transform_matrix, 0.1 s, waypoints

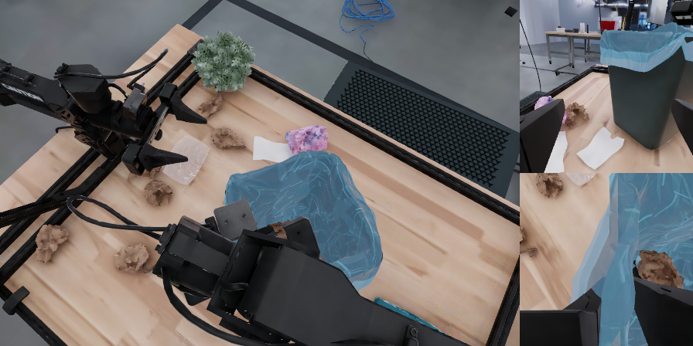R -42 25 205, 26 37 -89, 82 -57 0, 17. L 65 225 183, 29 -96 -2, -95 -29 5, 80. Camera -110 -60 710, 33 25 -91, 57 -82 -1
right matrix: 0.503 0.825 0.258 -0.042 0.737 -0.566 0.370 0.025 0.451 0.004 -0.892 0.205; gripper: 0.017
left matrix: 0.057 -0.954 0.293 0.065 -0.008 -0.294 -0.956 0.225 0.998 0.052 -0.025 0.183; gripper: 0.080

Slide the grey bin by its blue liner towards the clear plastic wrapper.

right matrix: 0.500 0.828 0.254 -0.045 0.743 -0.561 0.365 0.029 0.445 0.006 -0.896 0.205; gripper: 0.000
left matrix: 0.057 -0.955 0.291 0.064 -0.009 -0.292 -0.956 0.225 0.998 0.052 -0.025 0.183
